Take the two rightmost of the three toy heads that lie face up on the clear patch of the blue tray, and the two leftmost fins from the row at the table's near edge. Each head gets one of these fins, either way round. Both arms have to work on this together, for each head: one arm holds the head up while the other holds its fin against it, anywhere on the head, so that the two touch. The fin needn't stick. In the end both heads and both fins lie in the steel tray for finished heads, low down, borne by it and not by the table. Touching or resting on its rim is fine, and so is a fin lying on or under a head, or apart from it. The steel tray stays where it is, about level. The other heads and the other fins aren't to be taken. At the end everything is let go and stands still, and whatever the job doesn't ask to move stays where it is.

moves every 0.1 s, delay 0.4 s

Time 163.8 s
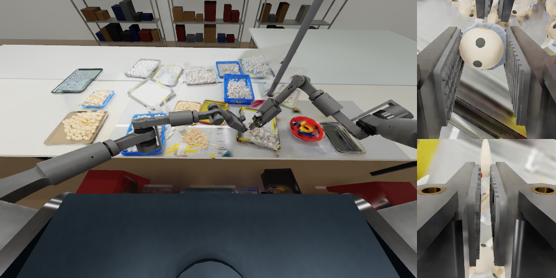C558 R570652367466594495485500599004e642584313 L562650366567571522532500405023e440586316 E500557

R498499500
R497500500
R497500500
R498500500
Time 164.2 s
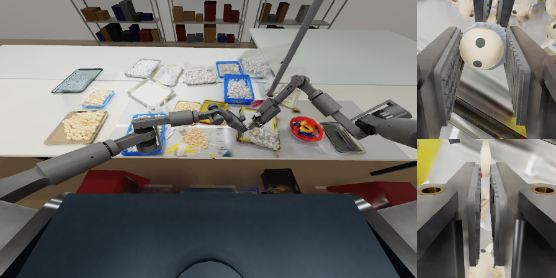C558 R569652367466594495485500599004e641584314 L562650366567571522532500405023e440586316 E500557

R498500499
R497499499
R500500500
R500500500
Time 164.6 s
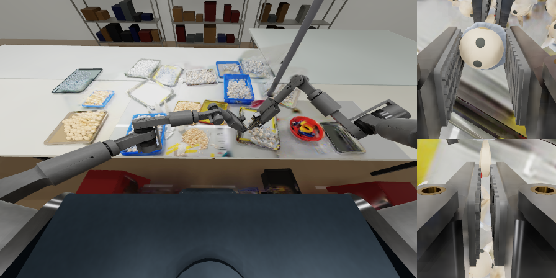C558 R569652367467594495485500599004e641584314 L561650366567571522532500405023e440586316 E500557

hold
hold
hold
hold
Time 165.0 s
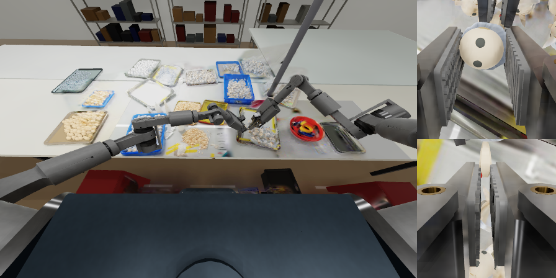C558 R569652367467594495486500599004e641584314 L561650366567571522532500405023e440586316 E500557

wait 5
R500501500
R501501500
R506502503
R510503505 Le498492507
R515502517 Le498489508
R518500527
R512500520
R511500521500501497496 L502504501
R515502528501500495496 L503506503e505489504
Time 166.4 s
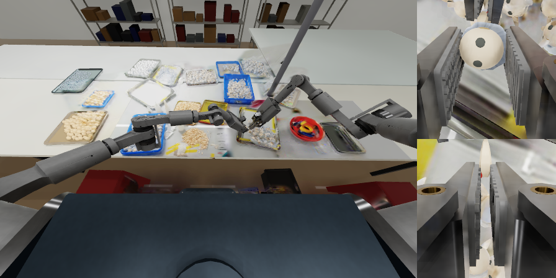C558 R571652368466594494485501599004e641584315 L562650365567571522531500405023e440584317 E500557

R513500528501500496496 L502505502e504488505
R513501527501500496496 L502505504
R515502530501500495496 L503508505
R514501528501500495496 L503507505
